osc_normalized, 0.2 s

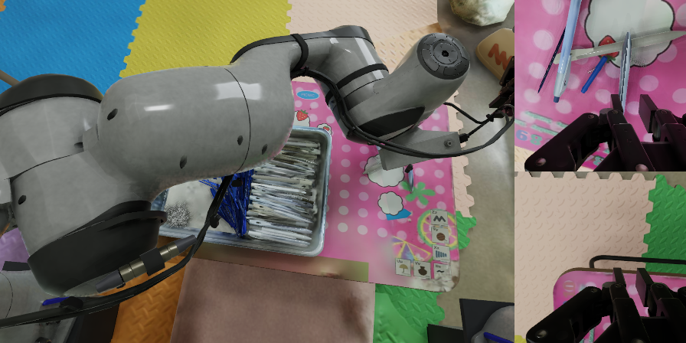R 452 -452 382, 0 -1 -100, -100 1 0, 20. L 410 -225 308, 17 -5 -98, -28 95 -10, 26. Camera 51 -8 984, 36 7 -93, 8 -100 -5

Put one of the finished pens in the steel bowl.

[0.000, 0.000, 0.000, 0.000, 0.000, 0.000, 0.54, 0.009, -0.005, -0.042, 0.000, 0.000, 0.000, 0.41]
